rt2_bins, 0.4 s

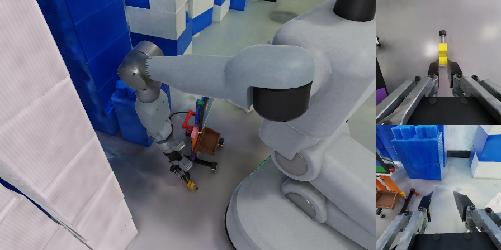R 389 -282 337, 66 57 -48, 64 -77 -3, 37. L 241 220 41, -49 -8 -87, -15 99 -1, 13. Camera -143 566 1000, 50 -44 -75, -66 -75 0

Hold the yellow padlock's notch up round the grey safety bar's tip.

0 125 138 127 128 130 133 248 128 129 135 128 128 128 255
